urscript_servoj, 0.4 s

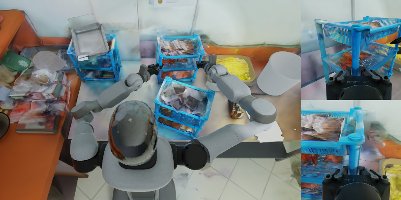R joints -139 -29 87 83 104 -18 7, 720 -392 223, 82 13 -56, 15 -99 0, 25. L joints 13 -66 32 -85 -62 26 -16, 695 -127 217, 74 -60 -30, -63 -78 0, 21. Camera -182 -44 1193, 51 0 -86, 0 -100 0
servoj([-2.4293, -0.4996, 1.5176, 1.4493, 1.8195, -0.3209, 0.1290]) # right
rq_move(192) # right
servoj([0.2250, -1.1572, 0.5574, -1.4903, -1.0829, 0.4528, -0.2874]) # left
rq_move(201) # left

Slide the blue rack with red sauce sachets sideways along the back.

servoj([-2.4198, -0.4647, 1.5153, 1.4319, 1.8058, -0.3151, 0.1071]) # right
rq_move(255) # right
servoj([0.1746, -1.2175, 0.5961, -1.4168, -1.0955, 0.4263, -0.2696]) # left
rq_move(255) # left
